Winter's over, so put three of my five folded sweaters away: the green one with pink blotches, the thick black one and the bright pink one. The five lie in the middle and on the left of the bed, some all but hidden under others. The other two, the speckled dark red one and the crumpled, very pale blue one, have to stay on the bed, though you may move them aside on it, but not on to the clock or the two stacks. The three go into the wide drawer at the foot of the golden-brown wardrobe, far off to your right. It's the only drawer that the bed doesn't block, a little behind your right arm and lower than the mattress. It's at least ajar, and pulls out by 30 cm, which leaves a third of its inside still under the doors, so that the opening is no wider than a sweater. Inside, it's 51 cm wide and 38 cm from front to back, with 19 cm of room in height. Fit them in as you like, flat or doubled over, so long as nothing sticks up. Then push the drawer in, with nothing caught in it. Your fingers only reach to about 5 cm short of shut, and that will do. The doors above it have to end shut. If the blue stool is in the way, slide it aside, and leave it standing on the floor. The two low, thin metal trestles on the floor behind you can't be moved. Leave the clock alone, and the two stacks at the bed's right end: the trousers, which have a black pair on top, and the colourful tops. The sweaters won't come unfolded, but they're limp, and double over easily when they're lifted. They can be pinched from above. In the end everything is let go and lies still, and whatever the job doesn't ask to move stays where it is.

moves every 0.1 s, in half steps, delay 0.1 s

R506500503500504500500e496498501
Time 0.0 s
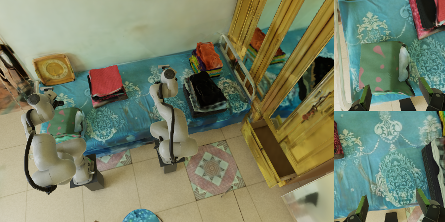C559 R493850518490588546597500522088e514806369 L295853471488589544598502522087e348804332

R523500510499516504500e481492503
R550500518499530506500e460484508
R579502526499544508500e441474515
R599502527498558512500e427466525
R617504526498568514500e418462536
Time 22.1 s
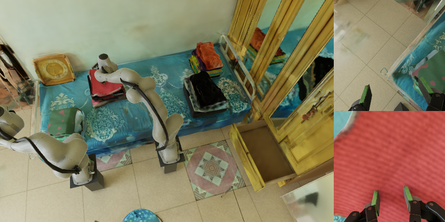C559 R362900566481598510549500587043e455809475 L234835421456587522545500589087e368798351

R508512511502500498462
R510512514502500498472
R500500500500500500483
R500500500500500500491
R500500500500500500491
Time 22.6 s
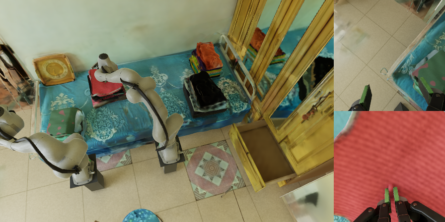C559 R363899567481598510549500587009e456809475 L234835421456587522545500589087e368798351

R500500500500500500491
R500478500497500510491
R498458500495500519491
R498440500494500525491
R500442500496500524491
R498436498495500521491
R498422498495498519491
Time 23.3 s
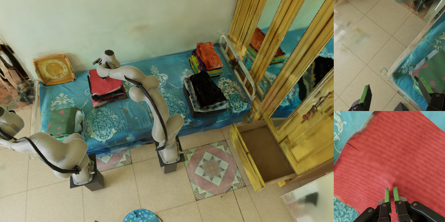C559 R362889567466594506548512587009e461804474 L234835421456587522545500589087e368798351

R501398496496498512491
R501386494
R501378494
R505382497
R515386492498504498491
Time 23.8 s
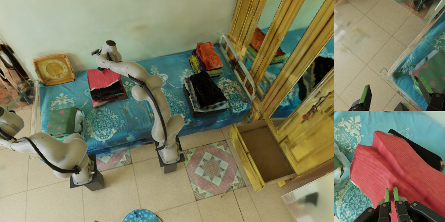C559 R362863567459591504546517587009e467798472 L234835421456587522545500589087e368798351

R522386485496504497491
R538388476496506497491
R549394473494508497491
R562406465495510495491
R565410459495510495491
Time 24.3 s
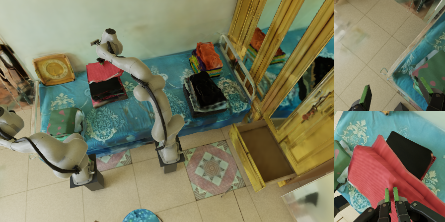C559 R372834561461592502552520583009e472793466 L234835421456587522545500589087e368798351

R570414454494512497491
R572418454492512497491
R572420454492512497491
R570418454492512497491
R570416454492512497491
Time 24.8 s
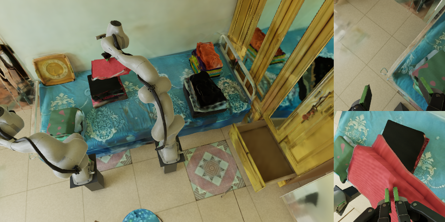C559 R390814550465593501561523576009e480786457 L234835421456587522545500589087e368798351

R572416454492510497491
R542450474496506497491
R512482490
R494504501
hold
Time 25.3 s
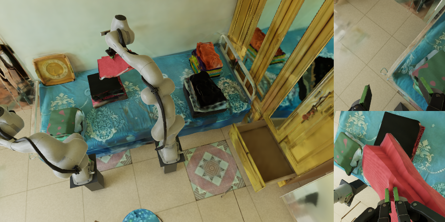C559 R398804544466594499565524572009e484783453 L234835421456587522545500589087e368798351

R504488499
R503490496
R502496498
hold
hold
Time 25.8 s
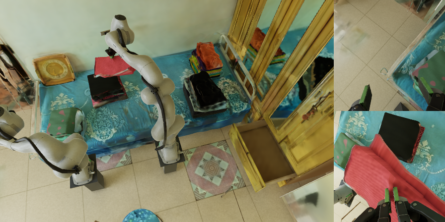C559 R398803544466594499565524572009e484783453 L234835421456587522545500589087e368798351

hold
hold
hold
hold
hold
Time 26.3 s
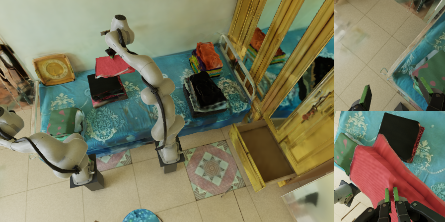C559 R399803544466594499565524572009e484783453 L234835421456587522545500589087e368798351

hold
hold
hold
hold
hold
